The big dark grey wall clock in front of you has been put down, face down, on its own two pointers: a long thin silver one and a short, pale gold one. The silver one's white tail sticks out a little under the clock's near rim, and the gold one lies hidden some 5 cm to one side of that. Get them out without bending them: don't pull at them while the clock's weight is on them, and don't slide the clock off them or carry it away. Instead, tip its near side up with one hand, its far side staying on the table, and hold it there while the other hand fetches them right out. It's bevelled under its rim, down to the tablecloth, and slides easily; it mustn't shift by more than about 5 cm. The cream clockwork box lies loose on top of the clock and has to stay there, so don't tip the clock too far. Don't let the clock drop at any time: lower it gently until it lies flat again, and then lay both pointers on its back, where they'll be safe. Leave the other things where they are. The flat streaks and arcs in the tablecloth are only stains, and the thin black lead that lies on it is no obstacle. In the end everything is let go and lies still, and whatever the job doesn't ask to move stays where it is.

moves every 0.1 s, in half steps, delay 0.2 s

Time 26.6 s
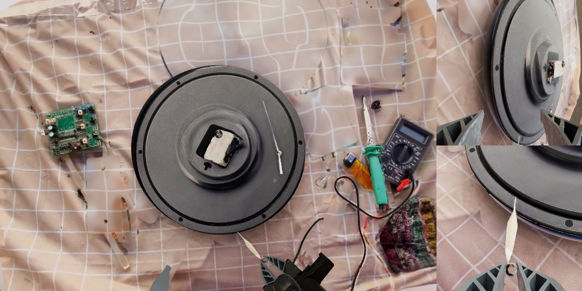C583 R518668226453579539564500577007e590558172 L483657221526555579518417552041e448555134

R449516574502460497500
R456522562501472498500
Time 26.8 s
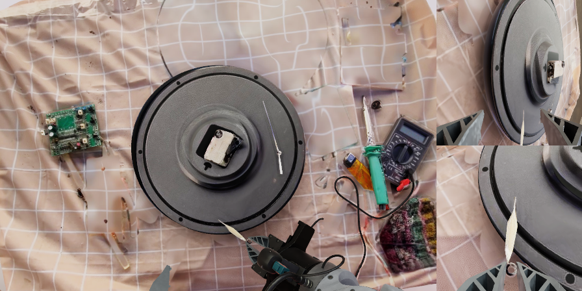C583 R511669235445580525542500591007e586560184 L483657221526555579518417552041e448555134

R471522536500484500500
R479514524
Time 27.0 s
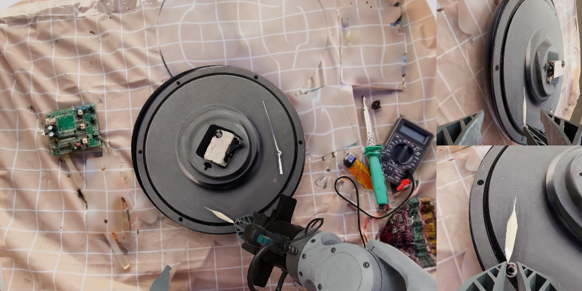C583 R508670240444580521535499594007e582561190 L483657221526555579518417552041e448555134

R490512508
R494508498
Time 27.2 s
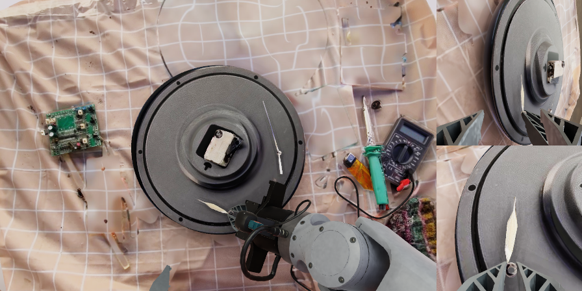C583 R505672245443580519531499595007e577562195 L483657221526555579518417552041e448555134

R498504499
hold
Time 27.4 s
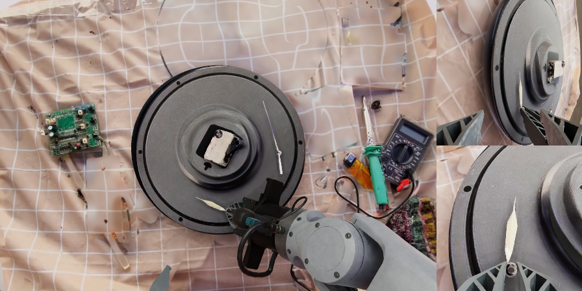C583 R505673245443580519531499595007e576562195 L483657221526555579518417552041e448555134

hold
R498500496
